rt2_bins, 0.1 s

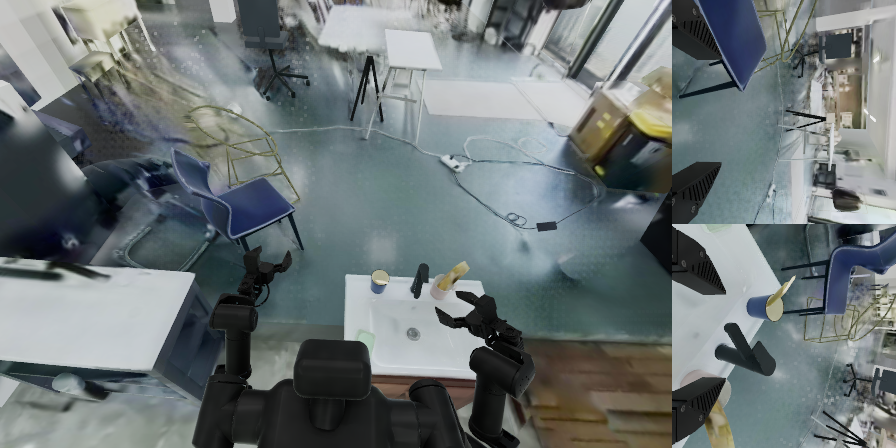R 392 -395 221, 72 42 -55, 58 -81 13, 93. L 591 235 218, 95 -15 -27, -15 -99 1, 108. Camera -101 -2 1152, 67 0 -75, 4 -100 3

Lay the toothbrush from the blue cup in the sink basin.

0 132 139 128 122 122 143 83 128 128 128 128 128 128 0
